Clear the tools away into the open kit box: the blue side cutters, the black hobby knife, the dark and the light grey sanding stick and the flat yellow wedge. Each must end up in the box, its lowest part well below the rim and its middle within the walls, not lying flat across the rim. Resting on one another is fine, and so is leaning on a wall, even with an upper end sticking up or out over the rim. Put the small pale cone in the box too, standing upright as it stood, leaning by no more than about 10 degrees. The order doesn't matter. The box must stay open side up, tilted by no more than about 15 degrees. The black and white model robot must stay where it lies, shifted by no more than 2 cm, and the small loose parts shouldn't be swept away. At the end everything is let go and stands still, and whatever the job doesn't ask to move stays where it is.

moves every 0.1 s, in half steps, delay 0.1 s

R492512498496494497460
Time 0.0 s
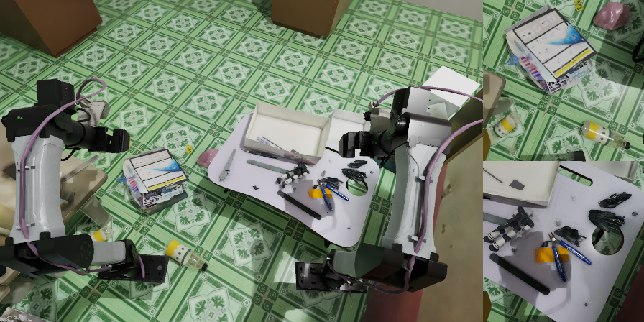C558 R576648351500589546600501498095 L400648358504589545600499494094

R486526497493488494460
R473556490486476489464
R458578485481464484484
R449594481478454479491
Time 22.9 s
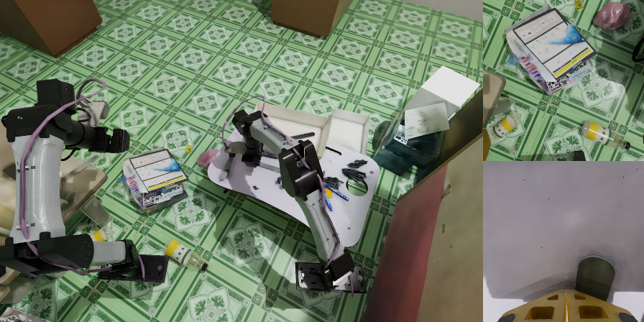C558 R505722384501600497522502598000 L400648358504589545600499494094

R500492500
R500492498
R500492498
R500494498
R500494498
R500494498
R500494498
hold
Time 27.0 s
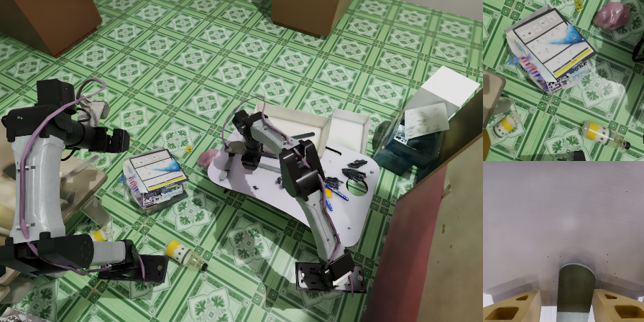C558 R504723385500600500521500598019 L400648358504589545600499494094

R503510495496500499482
R501510494496500499482
R501510494496500499482
R501508494
R501508494
R501508494
R501508494
R501508494
R501508494
R501508494
R503508495
R503508495
R487502495
R472494496
R464470497500500500490
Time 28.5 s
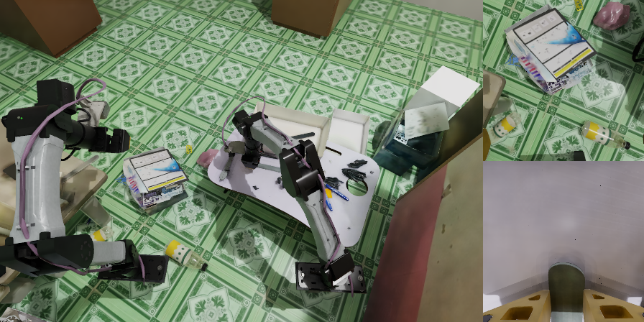C558 R504723385500600498522502598019 L400648358504589545600499494094

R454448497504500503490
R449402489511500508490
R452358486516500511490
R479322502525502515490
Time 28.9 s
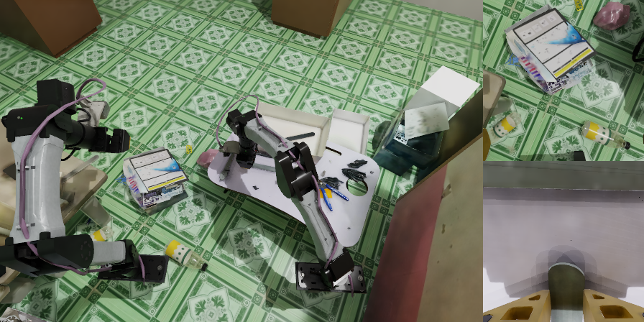C558 R498719383500600497520503598019 L400648358504589545600499494094

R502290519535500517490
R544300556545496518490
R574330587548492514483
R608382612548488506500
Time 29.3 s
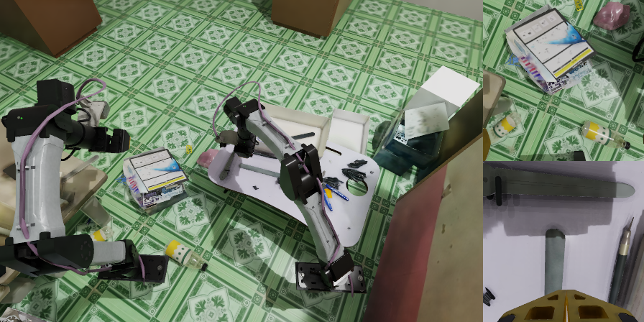C558 R499699387493599509519492598000 L400648358504589545600499494094

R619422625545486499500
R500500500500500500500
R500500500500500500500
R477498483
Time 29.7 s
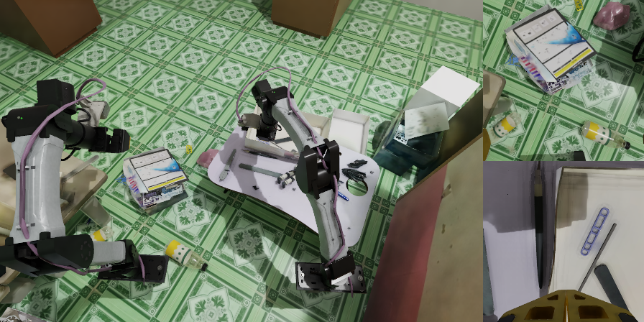C558 R512699396494599515520487597000 L400648358504589545600499494094

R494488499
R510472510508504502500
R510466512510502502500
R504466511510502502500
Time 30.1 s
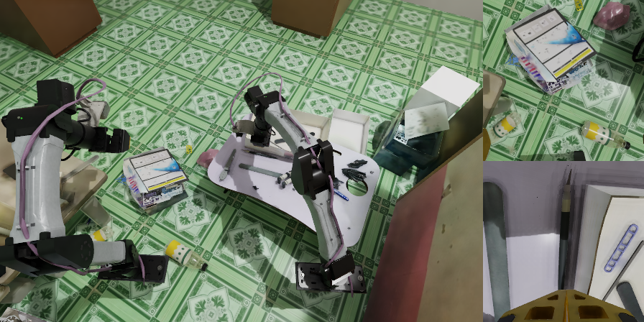C558 R511702394494599511518490598000 L400648358504589545600499494094

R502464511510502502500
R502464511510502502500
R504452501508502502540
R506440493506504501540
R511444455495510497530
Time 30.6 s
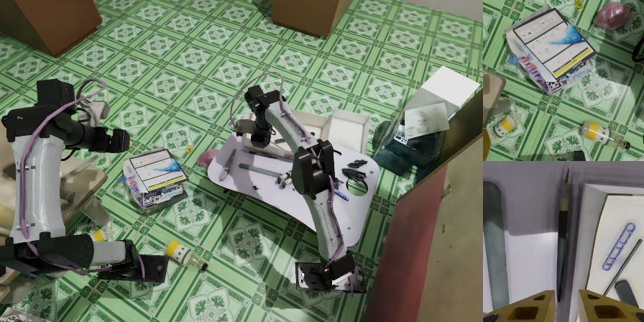C558 R511700395494599512518489598039 L400648358504589545600499494094

R516452424483518492505
R519492408480518490500
R519536406480518490500
R509556426487510493500
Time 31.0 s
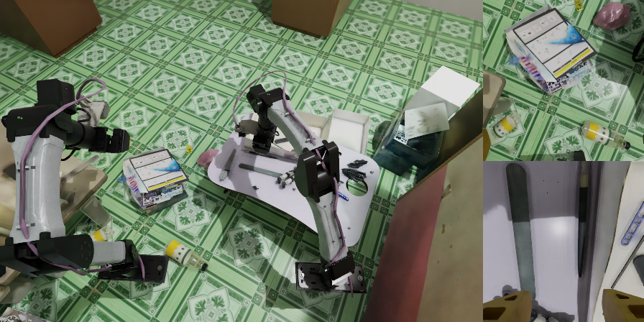C558 R515701381500600500526500597043 L400648358504589545600499494094

R497552463498506498500
R490520498510504502500
R487496512513504505500
R487480512511502504500
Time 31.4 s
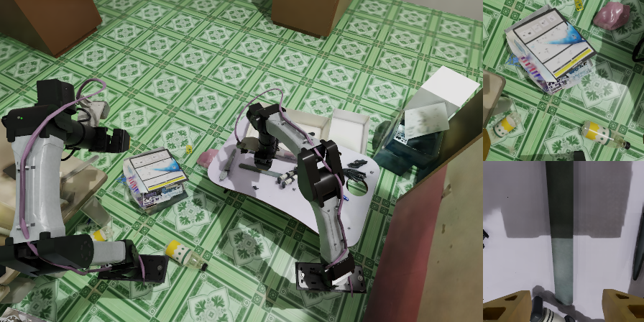C558 R516708378501600498528502596043 L400648358504589545600499494094

R491478504509500504500
R492480500506500501500
R494482499
R495484497
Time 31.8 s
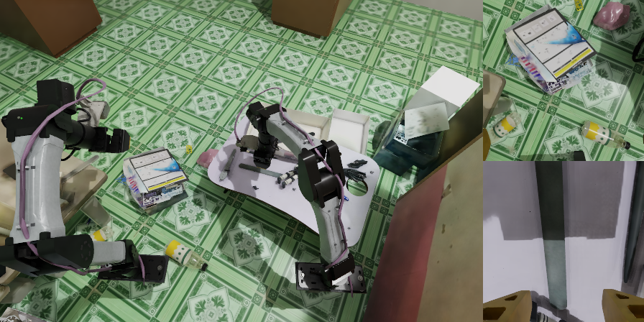C558 R515706379500600500529500596043 L400648358504589545600499494094

R496490497
R498496498
hold
hold
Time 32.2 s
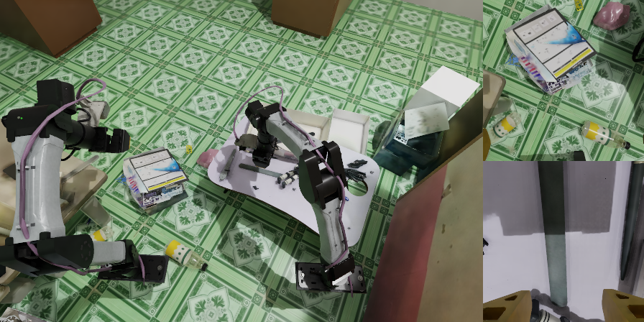C558 R514705378500600502529499596043 L400648358504589545600499494094

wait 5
R500516498
R499530496496500499500
R495560493494500499500
R491582492494498501500
R491594496
R490598500
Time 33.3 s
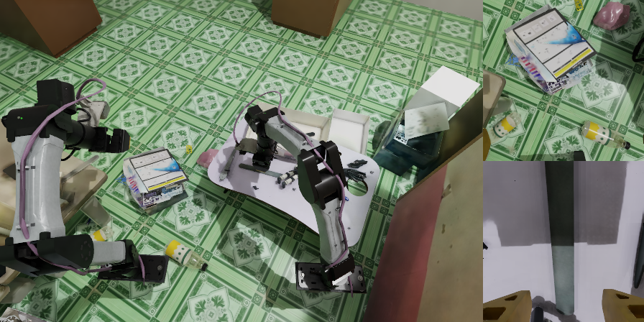C558 R515713376501600499528500596043 L400648358504589545600499494094

R491586506
R491574506
R493554507
R493540505
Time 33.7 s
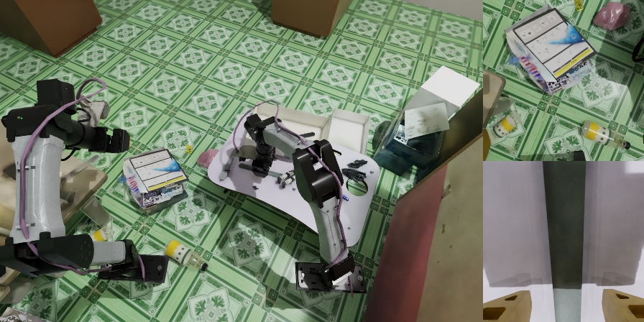C558 R514720377500600500528500596043 L400648358504589545600499494094

R494534501
R496532497494500501500
R497532495492500498500
R499532494492500498500
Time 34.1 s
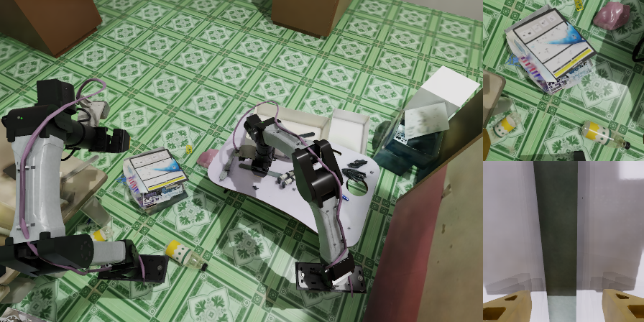C558 R514721377500600501528499596043 L400648358504589545600499494094

R499526496494500501500
R496510499
R496510499
R496510499
R496510499
R496510499
R496508499
R498508500
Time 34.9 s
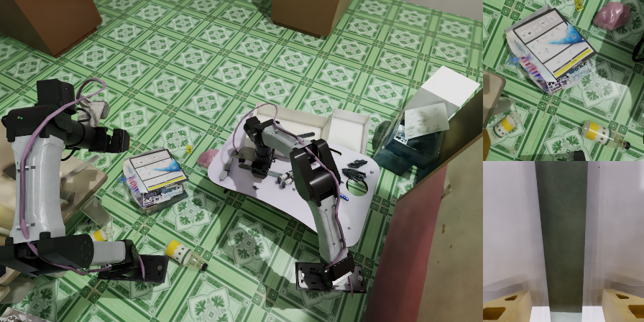C558 R514723377500600499528501596043 L400648358504589545600499494094

R498508500
R500508500
R500508498
R502508498
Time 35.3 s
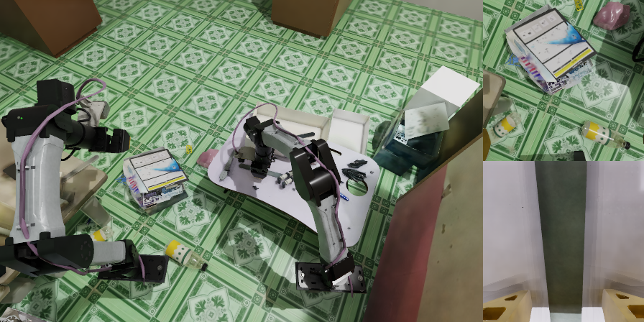C558 R513723377500600499528501596043 L400648358504589545600499494094

R503508496
R503508496498500498460
R503508496498500498460
R506508491496500497478
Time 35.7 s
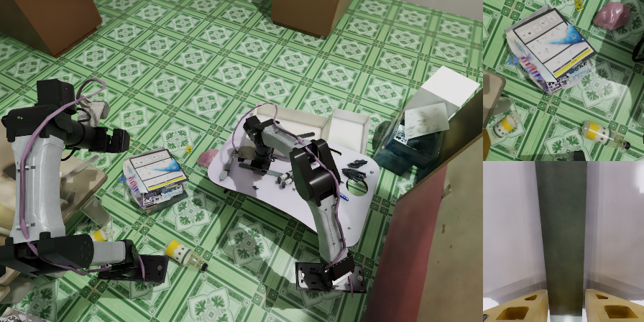C558 R512723378498600500528501596019 L400648358504589545600499494094

R508508491495500495482
R508508491497500495482
R508508491497500495482
R508506491
R508504491
R495498497
R481492502
R474468507
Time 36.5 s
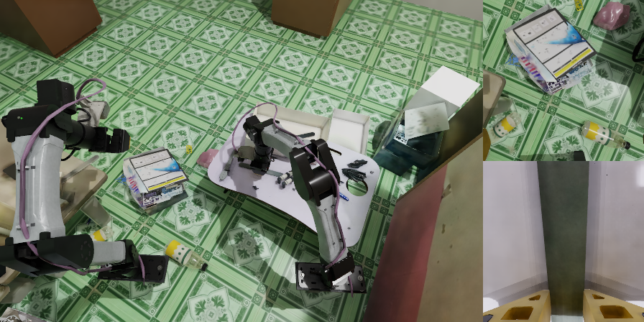C558 R511723378499600498528502596019 L400648358504589545600499494094

R468446508
R475398503
R487352501502500498490
R520322514510496500490
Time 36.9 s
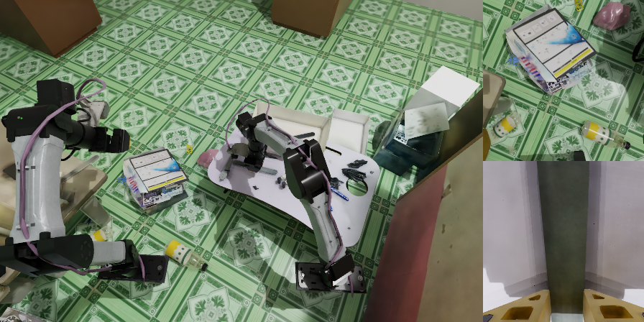C558 R505716381498600498527503596019 L400648358504589545600499494094

R550322523512490500490
R594366538515478499490
R627398559520468500490
R644434573524462501490
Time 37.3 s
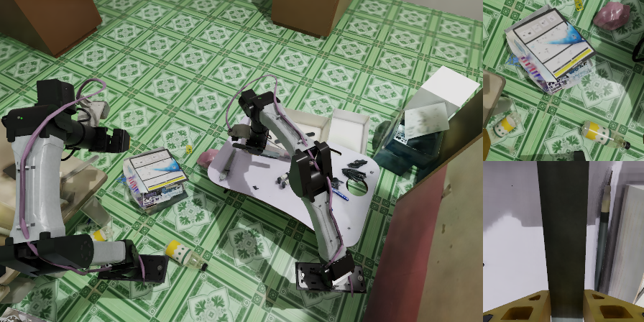C558 R516700390494600503520498598019 L400648358504589545600499494094

R638440582532456503490
R623434589542450505490
R613428595548446506490
R610436598548446504490
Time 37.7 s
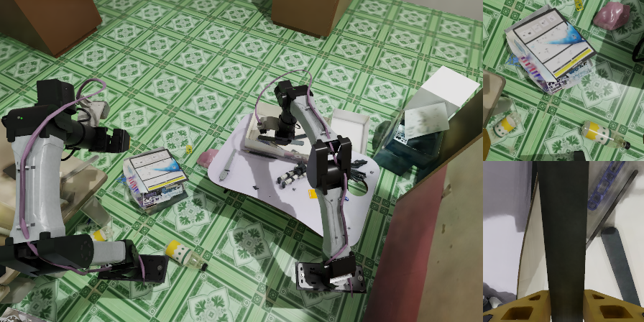C558 R538702403489599512503489599019 L400648358504589545600499494094

R606450599547448501490
R588498588535456499490
R567552569521462498490
R535578540507472495490
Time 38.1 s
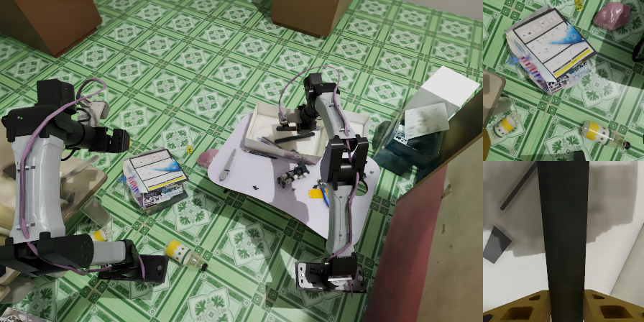C558 R553706415484596521488477597019 L400648358504589545600499494094

R510572520501480496490
R497534514503486496490
R500506512505492497490
R500484512507494495490
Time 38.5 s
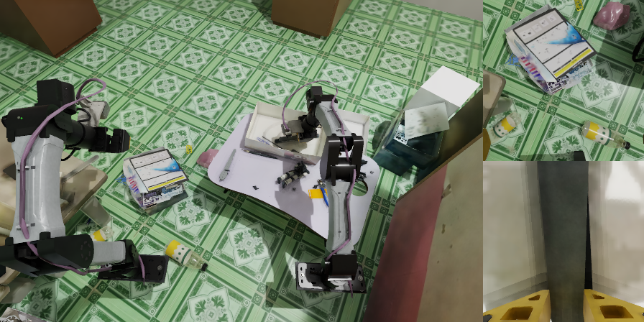C558 R554720416483597515482482597019 L400648358504589545600499494094

R500484510507496497490
R500484508507496497490
R501484506507496497490
R501484506505496497490
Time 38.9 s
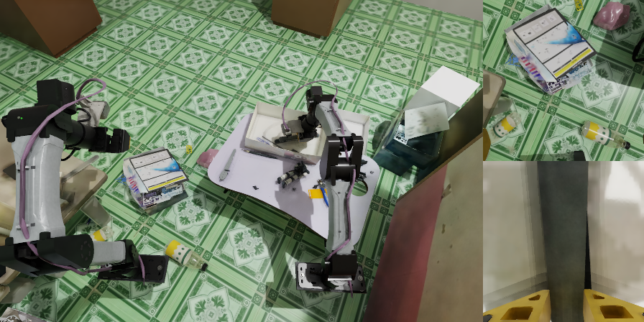C558 R554720416483597516481481596019 L400648358504589545600499494094

R501484504505496497490
R501484504505496497490
R501484504
R502484500
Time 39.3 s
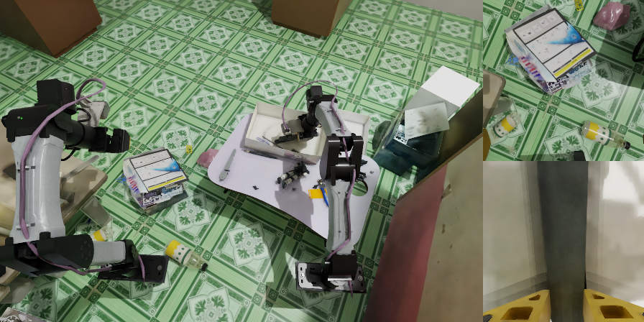C558 R554720417483597518479479596019 L400648358504589545600499494094

R502486500
R502486498
R502486498
R502486498
R502486500
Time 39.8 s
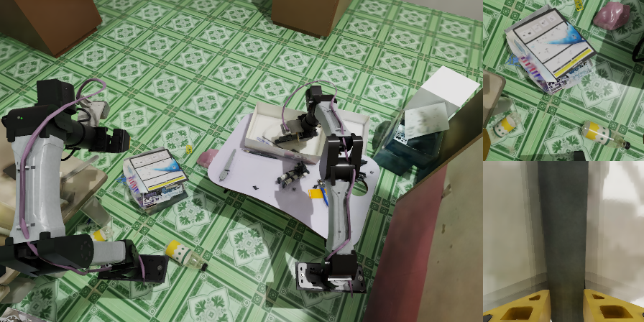C558 R554720417483597518478479595019 L400648358504589545600499494094

R502486500
R502486500
R502486500
R502486500
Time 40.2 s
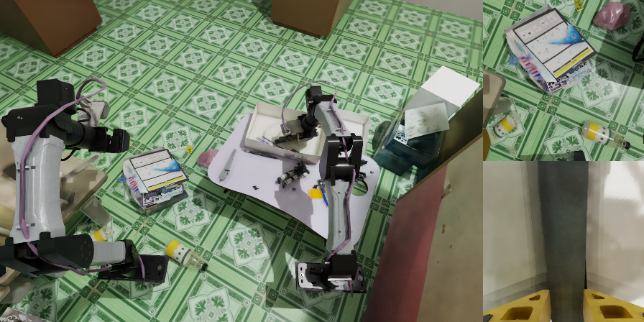C558 R554720417484597517478480595019 L400648358504589545600499494094

R502488502
R502492502
R502496500
R500500500
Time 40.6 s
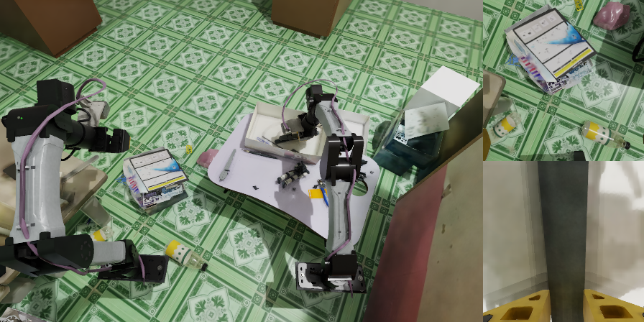C558 R554718417484597518478479595019 L400648358504589545600499494094

hold
R500500500500502500517
R500500500500502500517
R500500500500502500515
hold
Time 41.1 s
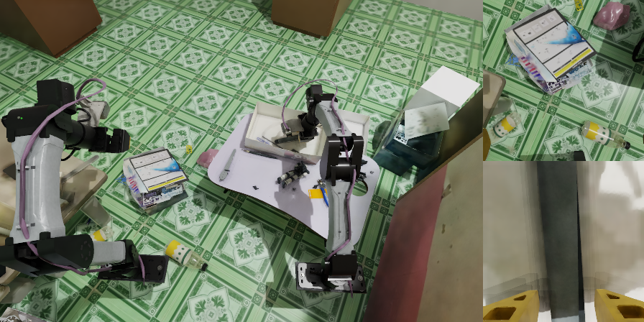C558 R554718417484597518479479595034 L400648358504589545600499494094

hold
hold
R496484499
R493470496502500500500
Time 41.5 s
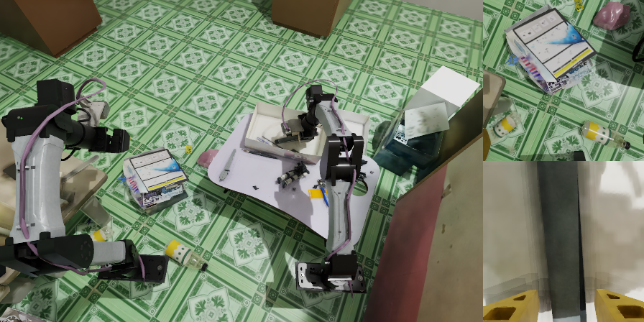C558 R554718417484597518479479596034 L400648358504589545600499494094

R484432490506500501500
R474398487510502502500
R460378475511516504500
R450376463511532506500
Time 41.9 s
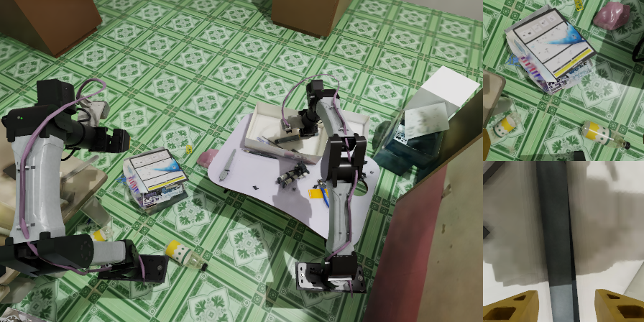C558 R551705415484596523481474595034 L400648358504589545600499494094

R444410454508556510500
R442442453505578515500
R447478460506594522500
R450496475511606525500
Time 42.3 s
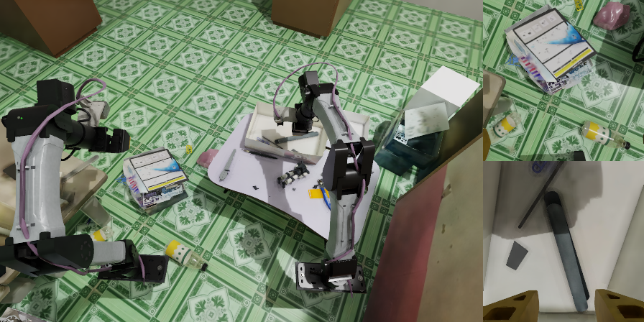C558 R541691404487595529510472595034 L400648358504589545600499494094

R455502482516612530500
R453496488522616533500
R453490492527616536500
R452486496530616541500
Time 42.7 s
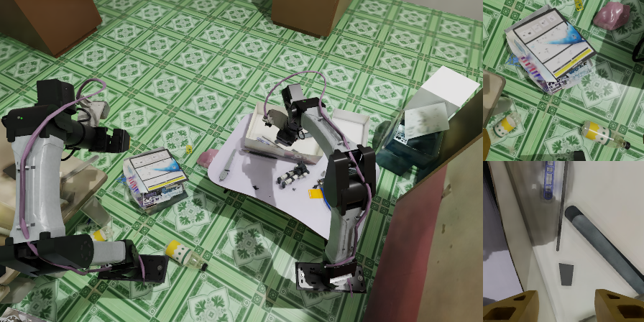C558 R531693394495592538564473572034 L400648358504589545600499494094

R452486494532614543500
R452486494533614546500
R453488492537612550500
R453490492538612553500
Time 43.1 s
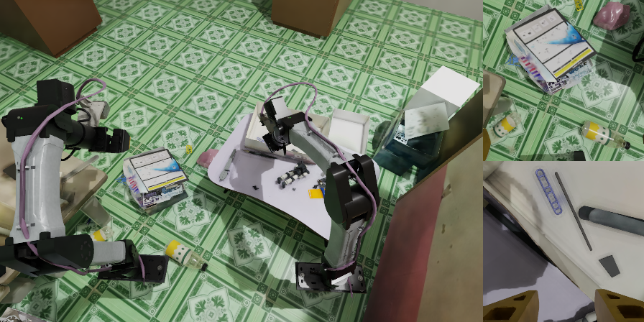C558 R521693387502587549594482528034 L400648358504589545600499494094

R458510497540608555500
R462526506542604556500
R479558524536582544500
R492578541532562535500
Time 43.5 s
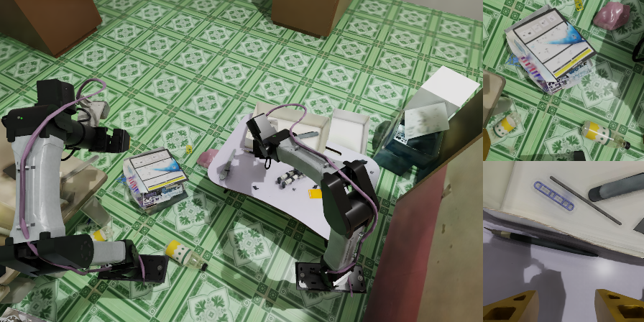C558 R515698383507582557599500488034 L400648358504589545600499494094

R499574553524540521500
R502574551518524512500
R501546543513514507500
R503524535512510502500
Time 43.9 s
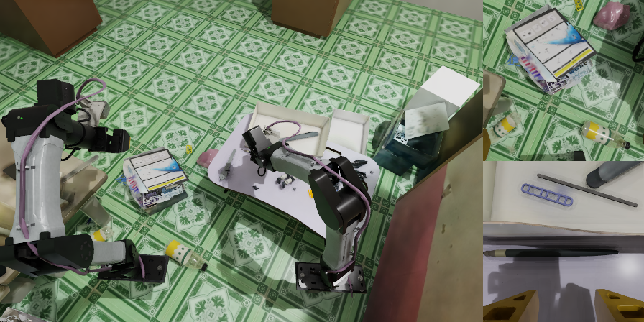C558 R514708386508579561596509475034 L400648358504589545600499494094

R504512529510508500500
R503514525507506497500
R504516521505504497500
R504518519505504497500
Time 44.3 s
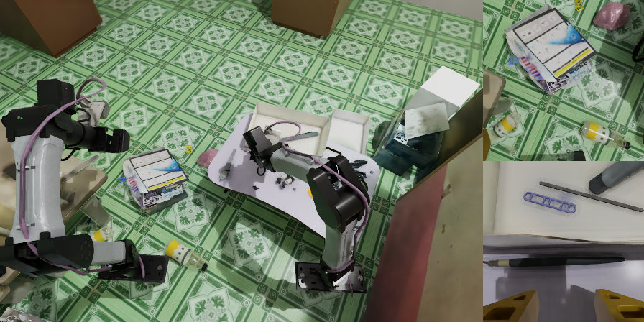C558 R514708388508577563596512474034 L400648358504589545600499494094

R505514517505504497500
R503506515
R502498511
R499494506
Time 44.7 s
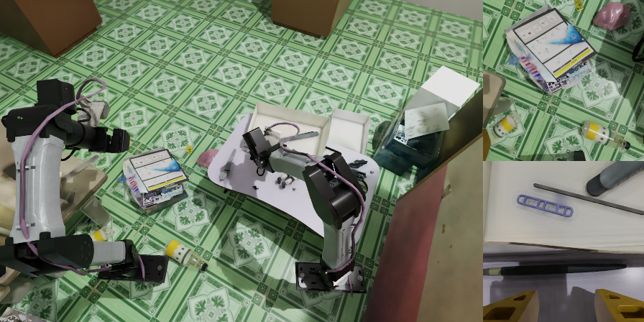C558 R515710389510576564595510472034 L400648358504589545600499494094

R499494504
R498496502
hold
hold
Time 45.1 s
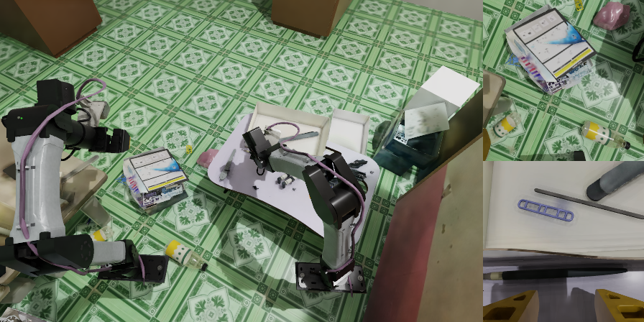C558 R515710390510576565595511472034 L400648358504589545600499494094

hold
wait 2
R505512505500500500540
R510522512500500500540
R518538522500500500540
